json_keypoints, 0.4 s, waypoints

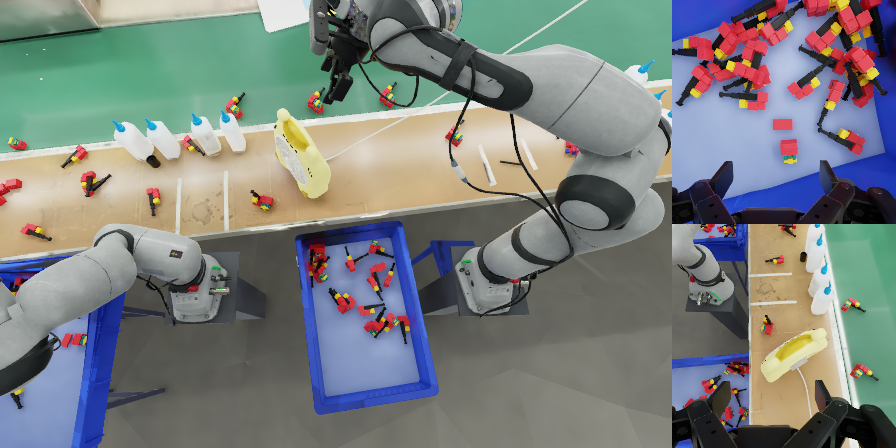R 335 34 523, -2 42 -91, 100 3 -1, 89. L -197 985 63, -1 0 -100, 97 -26 -1, 90. Camera -221 25 1179, 32 -1 -95, -3 -100 0
{"right": {"points": [336.7, -16.0, 631.9, 280.0, 32.3, 523.2, 389.0, 35.5, 522.5]}, "left": {"points": [-195.4, 985.7, 183.0, -144.0, 971.2, 62.4, -249.9, 999.4, 63.6]}}

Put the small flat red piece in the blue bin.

{"right": {"points": [336.5, -16.0, 631.8, 279.7, 32.5, 523.1, 389.0, 35.8, 522.5]}, "left": {"points": [-195.3, 989.5, 181.5, -142.6, 975.6, 61.5, -248.2, 1003.6, 61.6]}}
